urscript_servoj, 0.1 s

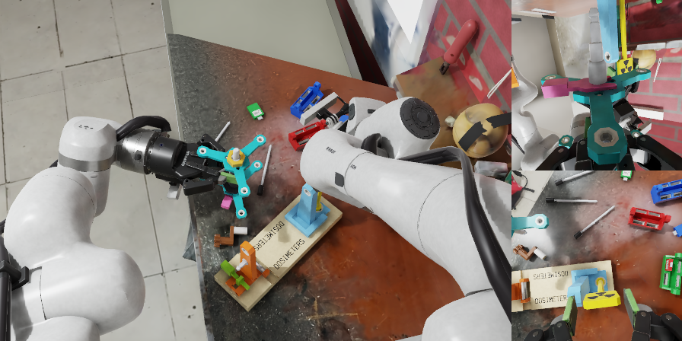R joints -12 0 11 -140 35 156 -61, 555 -223 191, 34 22 -91, 53 -85 -1, 62. L joints 6 56 -11 -73 -64 72 -48, 581 -46 219, -50 -87 0, 87 -50 -1, 22. Camera 2 62 1208, 50 -13 -86, -25 -97 0
servoj([-0.2056, -0.0082, 0.1912, -2.4502, 0.6080, 2.7302, -1.0731]) # right
rq_move(75) # right
servoj([0.1039, 0.9793, -0.1875, -1.2797, -1.1131, 1.2621, -0.8405]) # left
rq_move(191) # left

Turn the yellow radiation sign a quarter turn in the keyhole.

servoj([-0.2092, 0.0413, 0.1893, -2.3427, 0.2272, 2.5733, -0.7333]) # right
rq_move(76) # right
rq_move(254) # left
